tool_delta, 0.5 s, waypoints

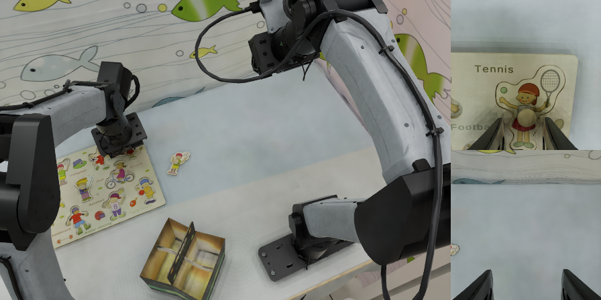R 80 451 479, -23 83 51, 91 0 41, 50. L -228 683 437, -5 97 22, 89 -6 45, 29. Camera 709, 0 85 53, 100 0 0

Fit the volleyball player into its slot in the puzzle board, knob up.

R500500500500500500499 L451587454496485566507
